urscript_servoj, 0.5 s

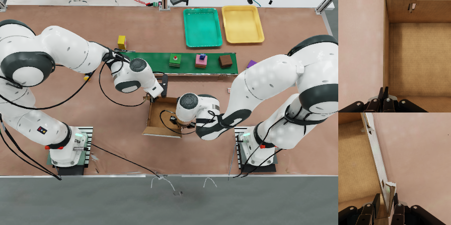R joints 54 6 27 -151 -7 156 105, 55 -97 83, 0 1 -100, -31 -95 -1, 26. L joints -30 18 -30 -138 16 163 21, 233 44 78, 1 -18 -98, -100 7 -3, 4. Camera -224 -12 1124, 33 -2 -95, -1 -100 1
servoj([0.9445, 0.1070, 0.4639, -2.6284, -0.1155, 2.7264, 1.8281]) # right
rq_move(179) # right
servoj([-0.5293, 0.3156, -0.5201, -2.4144, 0.2768, 2.8479, 0.3715]) # left
rq_move(244) # left

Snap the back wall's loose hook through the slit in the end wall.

servoj([0.9314, 0.1317, 0.4657, -2.6042, -0.1432, 2.7136, 1.8057]) # right
servoj([-0.5357, 0.3207, -0.5147, -2.4163, 0.2822, 2.8514, 0.3639]) # left
rq_move(255) # left
